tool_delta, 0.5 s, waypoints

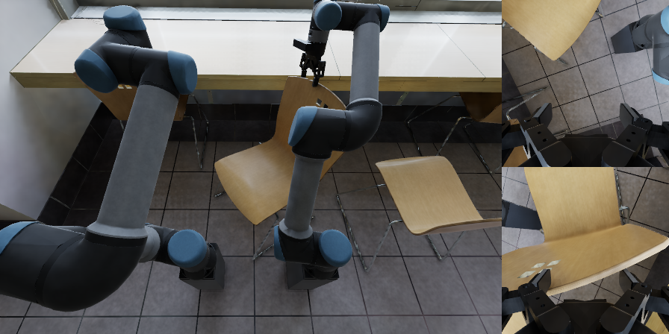R 257 594 839, -3 96 -27, -35 25 90, 85. L -270 516 531, 0 100 0, -33 0 -94, 84. Camera 684, 1 83 55, 100 -1 0

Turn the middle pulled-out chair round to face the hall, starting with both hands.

R517518492499493489500 L499500500500501500501
